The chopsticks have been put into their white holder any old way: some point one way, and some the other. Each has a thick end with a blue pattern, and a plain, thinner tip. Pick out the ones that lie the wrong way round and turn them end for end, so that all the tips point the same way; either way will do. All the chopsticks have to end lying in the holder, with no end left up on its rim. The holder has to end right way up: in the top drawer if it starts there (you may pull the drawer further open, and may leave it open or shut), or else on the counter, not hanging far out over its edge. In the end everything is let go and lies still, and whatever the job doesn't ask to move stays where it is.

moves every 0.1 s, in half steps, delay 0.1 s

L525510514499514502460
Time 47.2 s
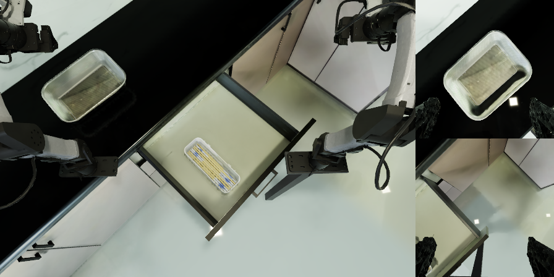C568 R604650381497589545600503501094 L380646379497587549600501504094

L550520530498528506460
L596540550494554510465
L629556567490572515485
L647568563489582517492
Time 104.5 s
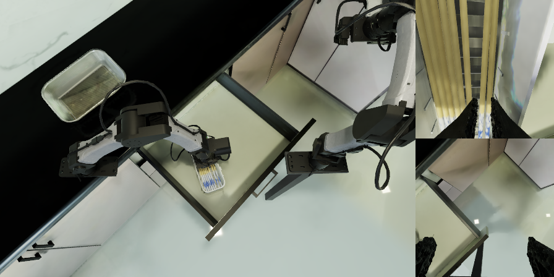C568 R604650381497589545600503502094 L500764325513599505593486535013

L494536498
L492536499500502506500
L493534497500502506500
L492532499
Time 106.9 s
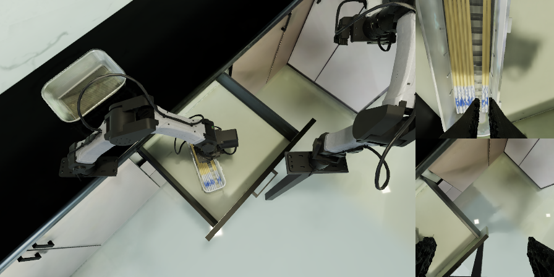C568 R604650381497589545600503502094 L501745325504600504594495533012

L467460491491498512500
L472470494490498509500
L483470494492498505500
L489470496493498502500
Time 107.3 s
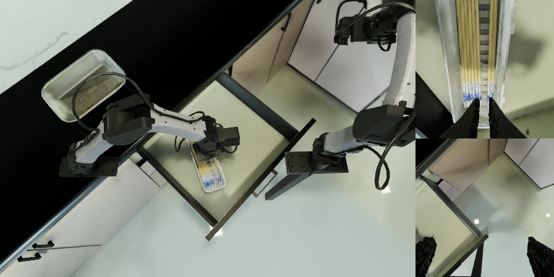C568 R604650381497589545600503502094 L498741325499600503594500533012

L494470498494498500500
L502474501
L501484503
L500496504
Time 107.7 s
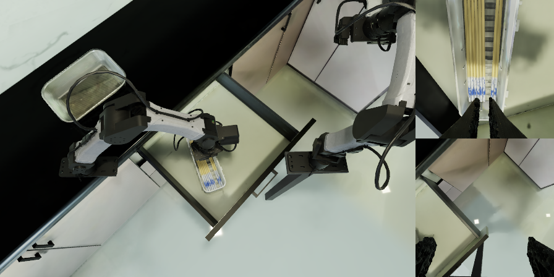C568 R604650381497589545600503502094 L497738324498600500594501533012

hold
hold
hold
hold
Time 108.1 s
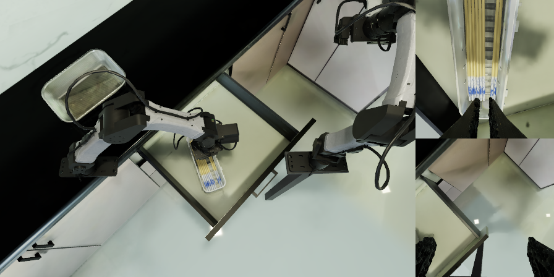C568 R604650381497589545600503502094 L497737325498600500594502534012

hold
hold
hold
hold
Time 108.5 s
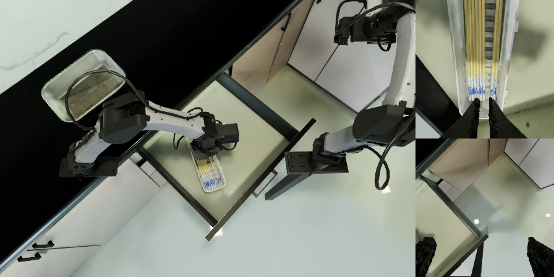C568 R604650381497589545600503502094 L497737325498600500594502534012

hold
hold
hold
hold
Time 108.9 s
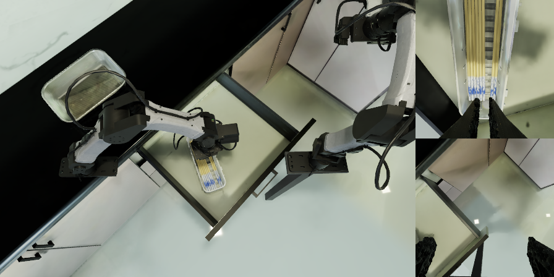C568 R604650381497589545600503502094 L497737325498600500594502534012

hold
hold
hold
hold
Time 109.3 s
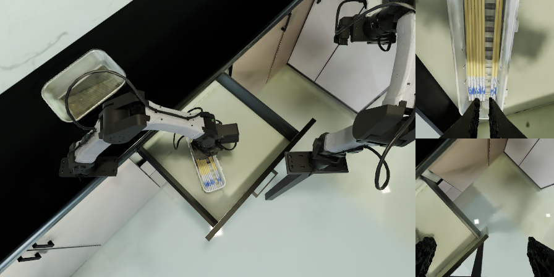C568 R604650381497589545600503502094 L497737325498600500594502534012

done
